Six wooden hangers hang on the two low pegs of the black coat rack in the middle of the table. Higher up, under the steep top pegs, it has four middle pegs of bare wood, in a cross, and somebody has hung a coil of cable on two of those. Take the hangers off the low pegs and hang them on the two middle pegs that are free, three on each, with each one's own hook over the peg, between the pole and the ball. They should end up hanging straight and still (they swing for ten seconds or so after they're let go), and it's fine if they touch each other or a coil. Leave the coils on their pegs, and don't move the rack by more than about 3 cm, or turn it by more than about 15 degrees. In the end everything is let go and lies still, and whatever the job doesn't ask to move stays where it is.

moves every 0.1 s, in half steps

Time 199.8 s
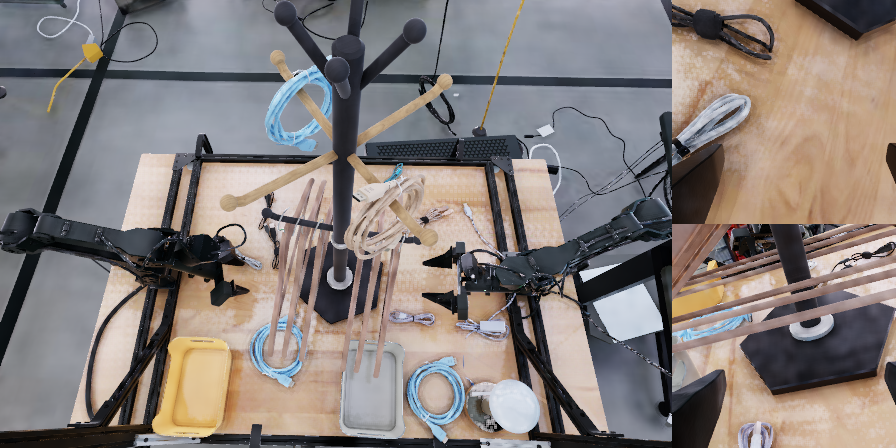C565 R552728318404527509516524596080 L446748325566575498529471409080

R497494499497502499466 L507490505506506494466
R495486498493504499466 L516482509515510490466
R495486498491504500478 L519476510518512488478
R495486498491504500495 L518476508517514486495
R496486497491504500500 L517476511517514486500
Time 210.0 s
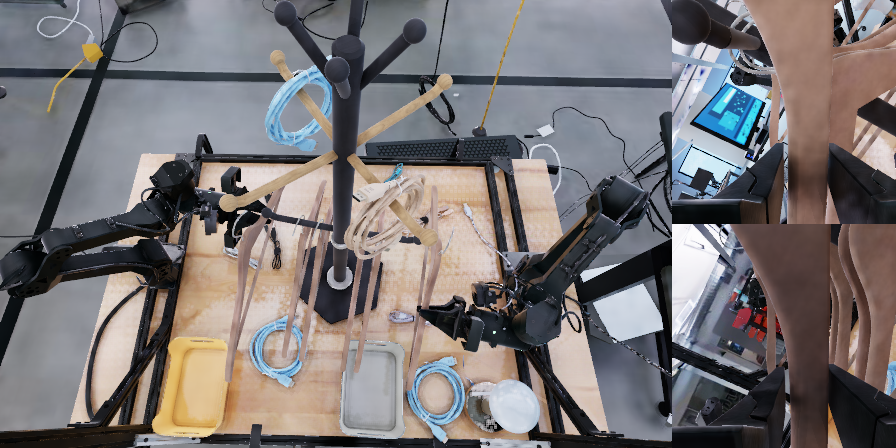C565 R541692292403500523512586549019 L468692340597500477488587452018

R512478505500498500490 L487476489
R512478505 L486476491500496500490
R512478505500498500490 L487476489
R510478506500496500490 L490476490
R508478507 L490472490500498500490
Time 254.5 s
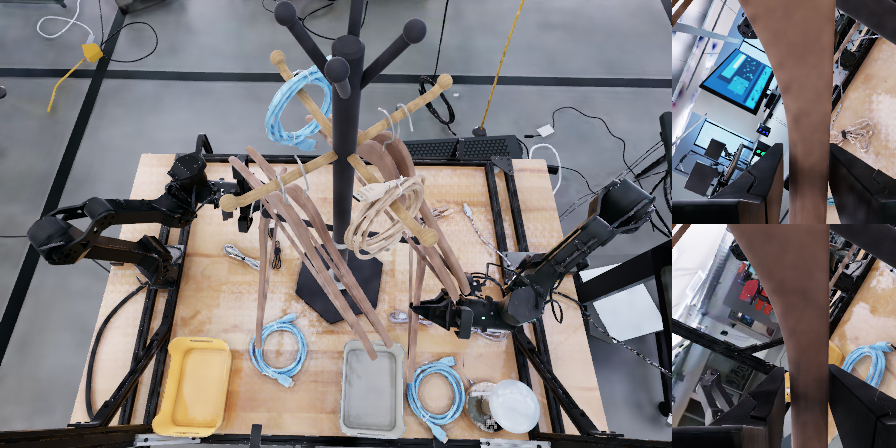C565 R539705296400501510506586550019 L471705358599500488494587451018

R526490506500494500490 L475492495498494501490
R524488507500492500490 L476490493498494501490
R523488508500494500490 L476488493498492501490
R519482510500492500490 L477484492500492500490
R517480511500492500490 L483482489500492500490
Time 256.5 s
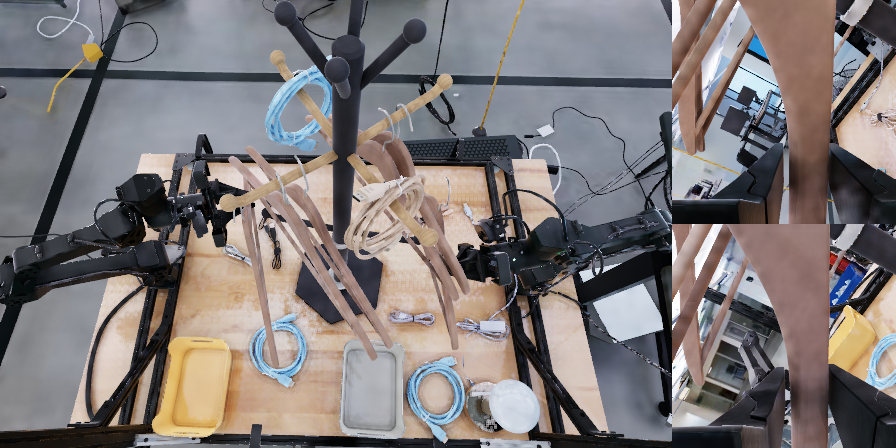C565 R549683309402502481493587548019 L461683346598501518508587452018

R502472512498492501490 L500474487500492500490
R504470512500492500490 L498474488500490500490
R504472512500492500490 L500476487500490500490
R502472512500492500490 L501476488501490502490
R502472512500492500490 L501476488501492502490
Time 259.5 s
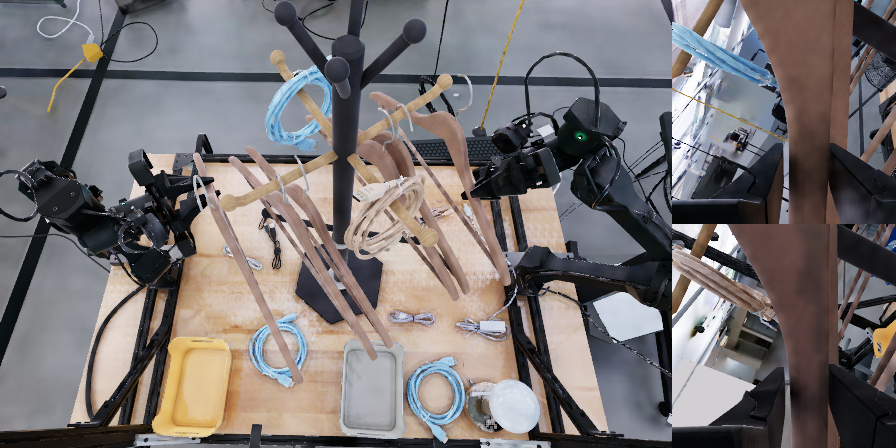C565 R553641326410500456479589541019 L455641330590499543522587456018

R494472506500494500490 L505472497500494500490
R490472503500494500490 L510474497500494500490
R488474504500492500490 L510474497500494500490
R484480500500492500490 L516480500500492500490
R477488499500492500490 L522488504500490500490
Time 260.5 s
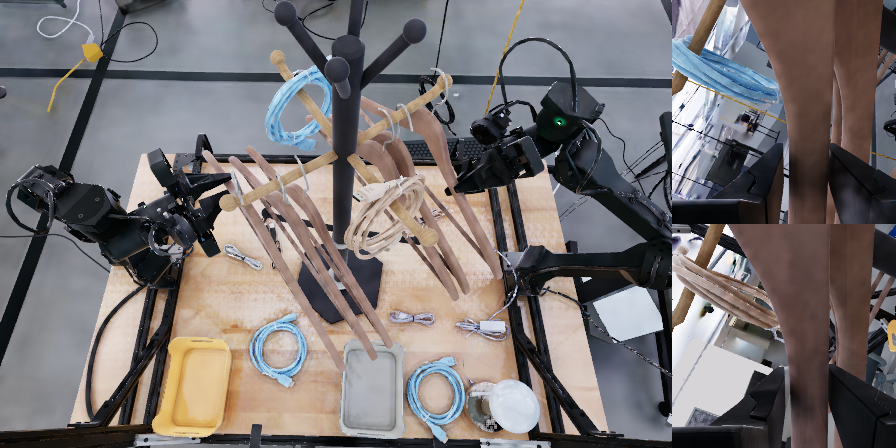C565 R545638325415500447476589539019 L464638330586499551524588460018

R489510497 L511512503500498500490
R490512499500498500490 L511514503
R490512499 L511512503
R492508498 L510510501
R491510500 L507510501
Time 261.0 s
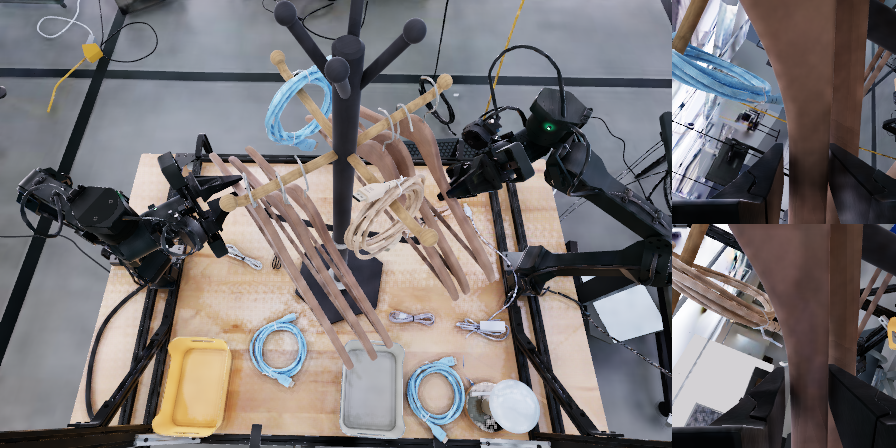C565 R543640325416500446475589538019 L467641331586499552525589461018

R493508499 L507510501501498502490
R496506500 L507508501
R496506500 L506508499
R496506500 L504508500
R496506502 L504508498
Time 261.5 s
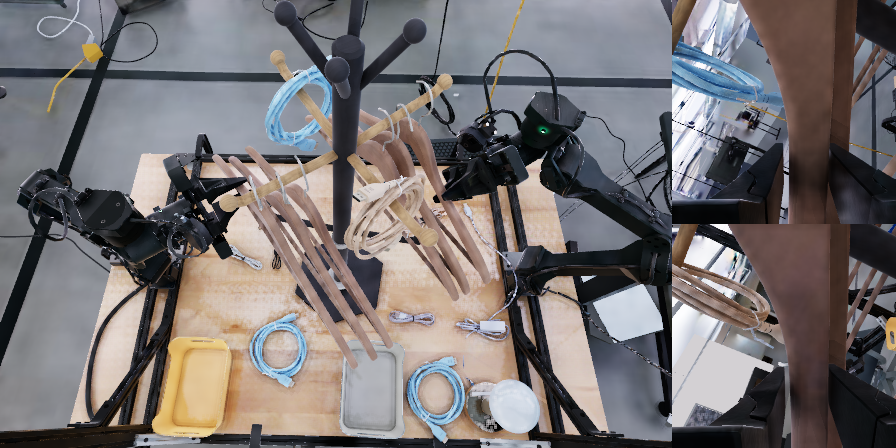C565 R542642324416500446475589539019 L468643331585500552524589461018

R498506501 L504508498
R497506499 L504508500
R497506499 L504508500
R498506501 L504508500
R496506502500498500490 L504508498
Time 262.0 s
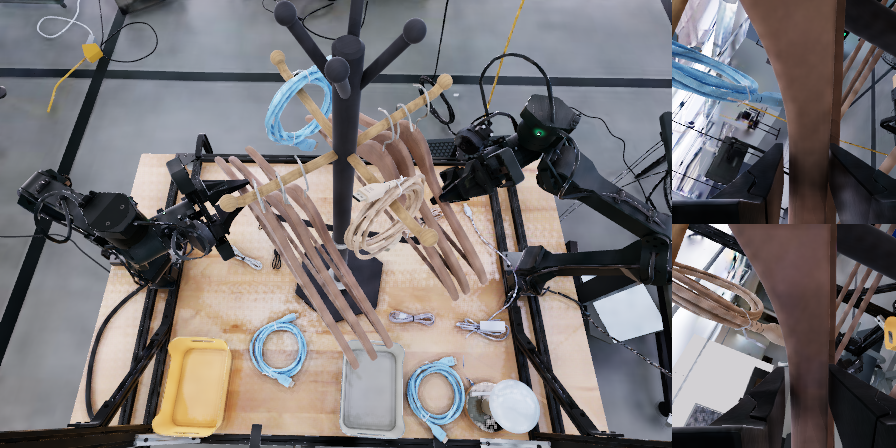C565 R541644325416500446475589538019 L468644331585500552524589461018

R496506502 L504506498
R497504499 L504508500
R497506499 L504506500
R496504502 L504508498
L504506498
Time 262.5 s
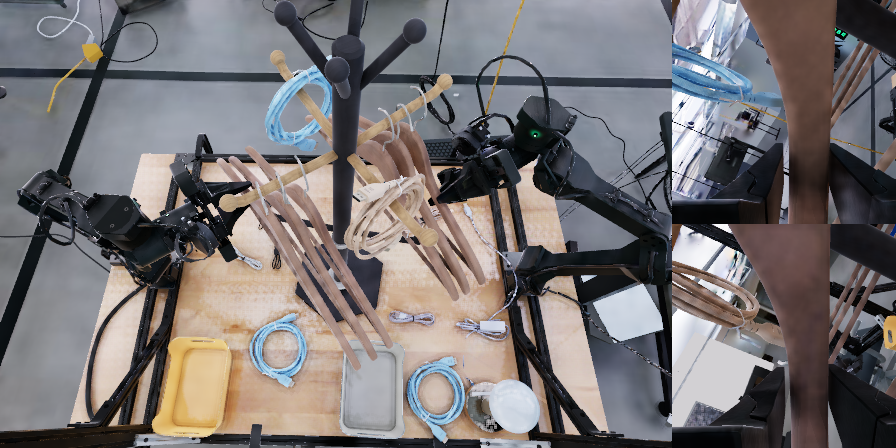C565 R541645325416500445475589538019 L469646331585500552524589461018

hold
hold
hold
R500502500500500500528 L500500500500498500528
R500502500500500500528 L502502499500498500528
R500502500500500500523 L502502499500500500524
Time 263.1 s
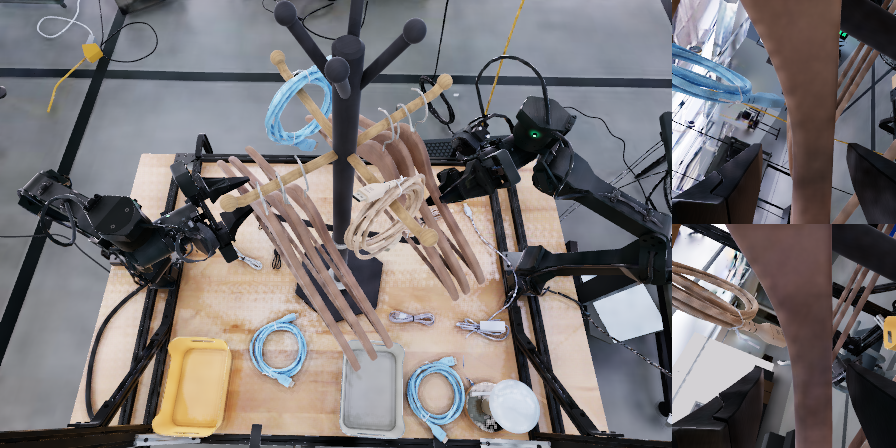C565 R541645325416500445475589538043 L469646331585499553525589461042

R502498499500500500505 L500500500500500500505
hold
hold
hold
hold
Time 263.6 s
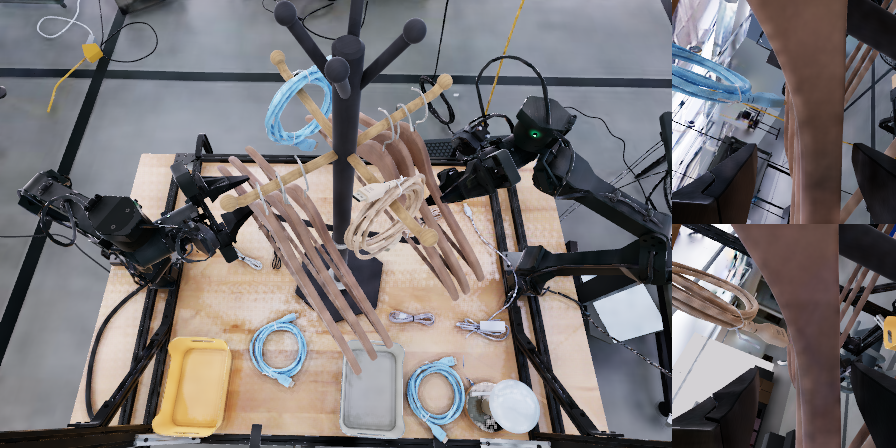C565 R541645325416500445475589538045 L469646331585499553525589461045

hold
hold
hold
hold
hold
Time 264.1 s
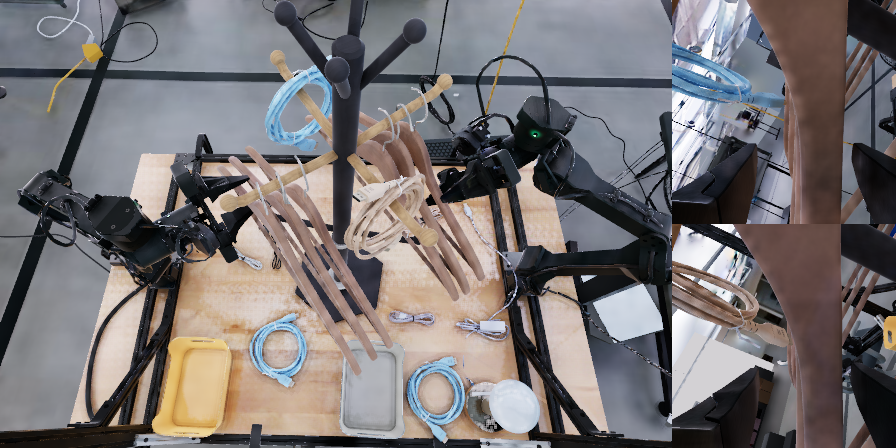C565 R541645325416500445475589538045 L469646331585499553525589461045

hold
R509500504500504500500 L489502497500504500500
R519502506500508500500 L480502493500510500500
R522502506500512500500 L476500493498512501500
R520504507500510500500 L480502493498510501500
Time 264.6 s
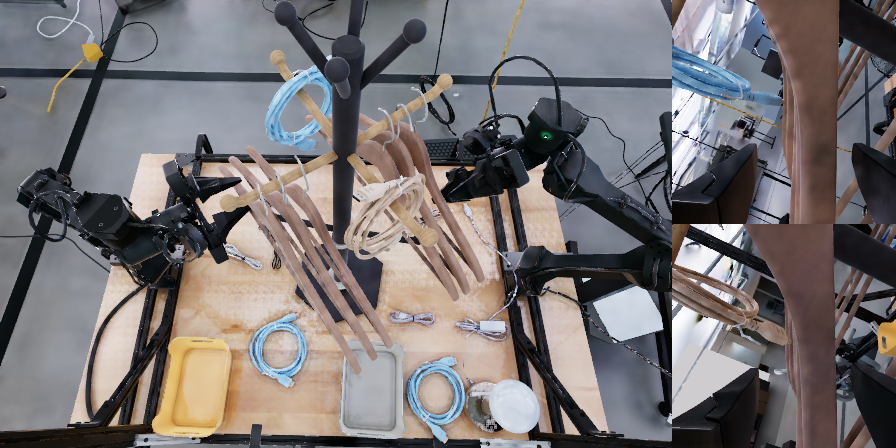C565 R544645326413500451477589540045 L466646330588500548522589459045

R519502506500510500500 L481502494500508500500
R517502507500508500500 L483500493500508500500
R513502502499506498500 L486500496500508500500
R510502506499508498500 L489502497500508500500
R512502501500506500500 L487502498500508500500
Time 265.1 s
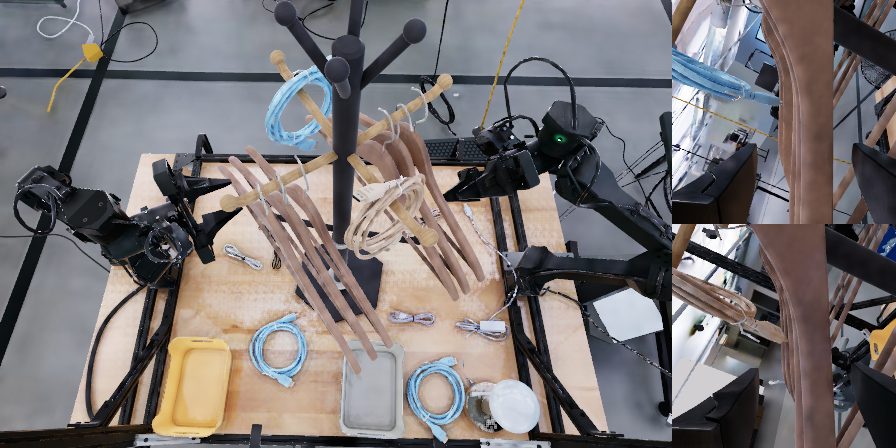C565 R548645327410500456480589541045 L462646329591500542520588458045

R512500501500506500500 L488502499500506500500
R510502501500506500500 L488502499500506500500
R510500501500506500500 L490500499500506500500
R509500500500506500500 L491500500499506498500
R507502501 L493500499500504500500
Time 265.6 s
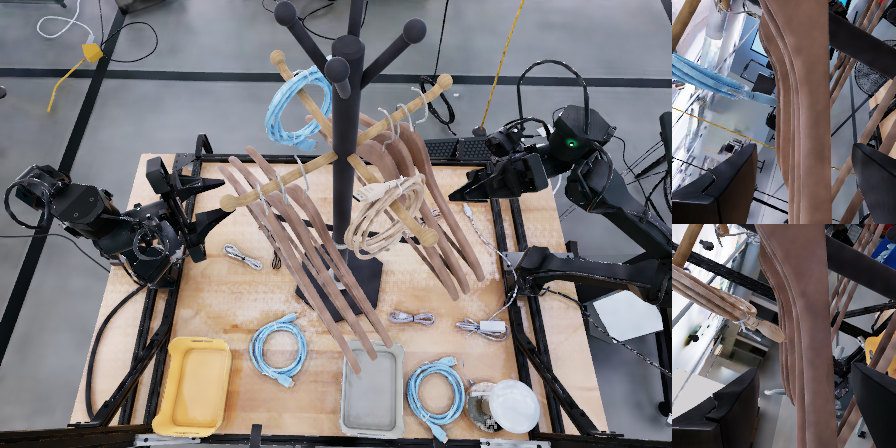C565 R551645327408500461482589542045 L459646329593500537517589457045

R505502502500506500500 L493500499500504500500
R504502503 L493500499
R504500500 L493498504499504498500
R504498500500504500500 L495500503
R505500497500504500500 L496500500500506500500
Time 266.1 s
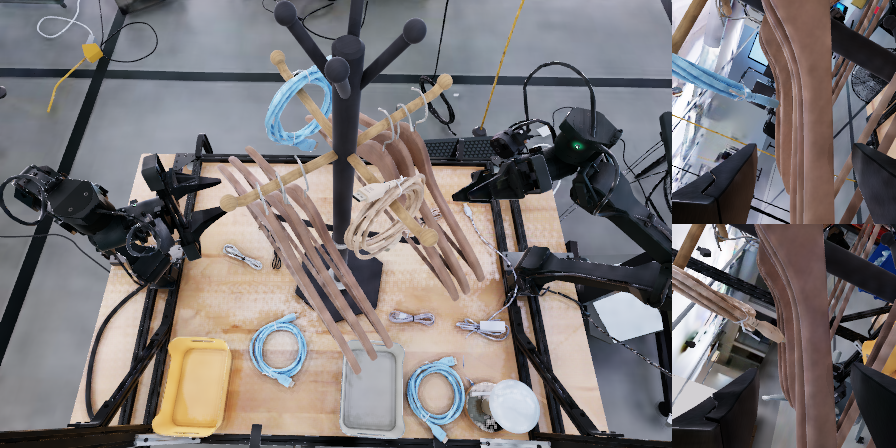C565 R552645327407500464483589543045 L458646329594499534516588456045

R508498498500506500500 L496500500
R506500499 L492498502498504501500
R505498497500504500500 L494498501500506500500
R504500498 L492498502
R507498496501504502500 L494500501500504500500
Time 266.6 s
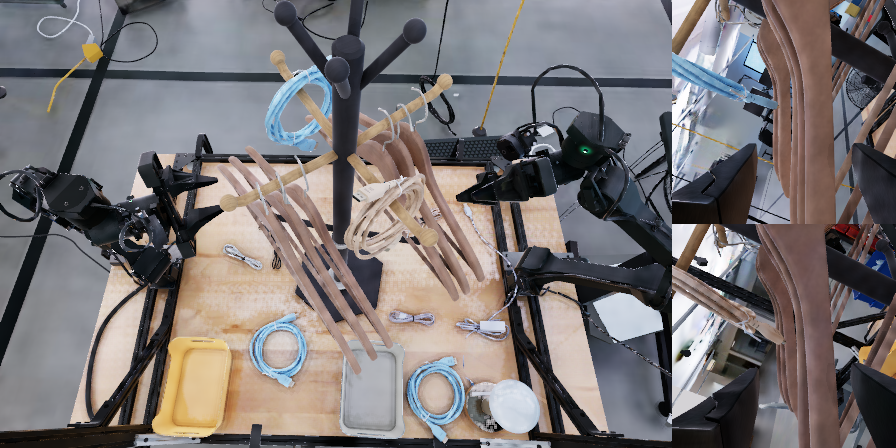C565 R553645326405500467485589544045 L456646329595500530514588455045

R504500500500506500500 L495500503
L497498504
hold
hold
hold
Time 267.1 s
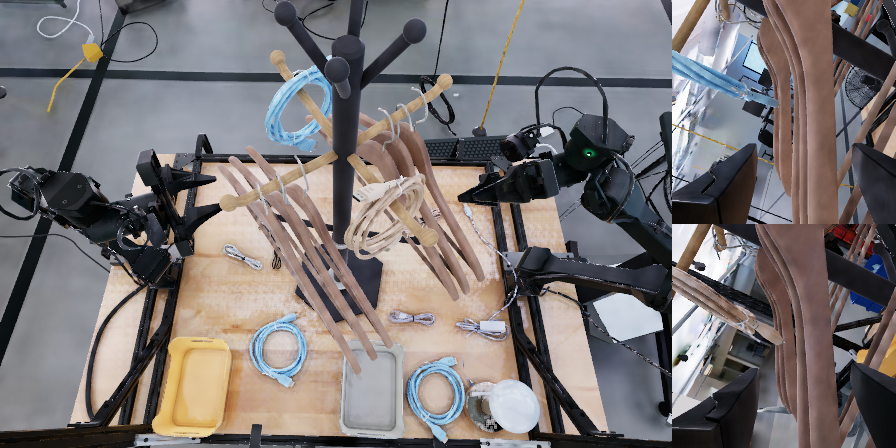C565 R554645326405500470486589544045 L456646329596500530514588455045

hold
hold
hold
hold
hold
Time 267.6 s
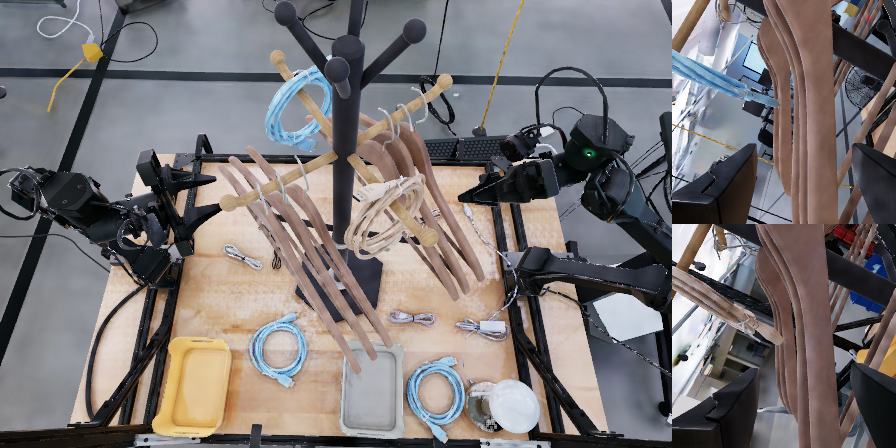C565 R554645326405500470486589544045 L456646329596500530514588455045

hold
hold
hold
hold
hold
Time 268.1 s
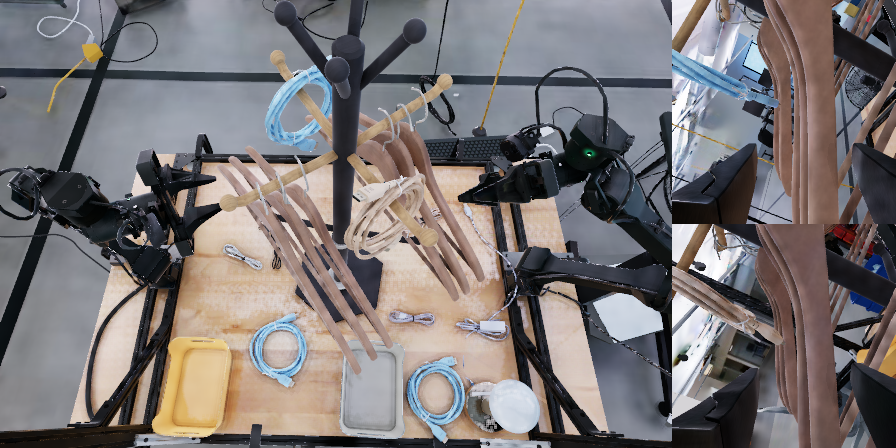C565 R554645326405500470486589544045 L456646329596500530514588455045

done
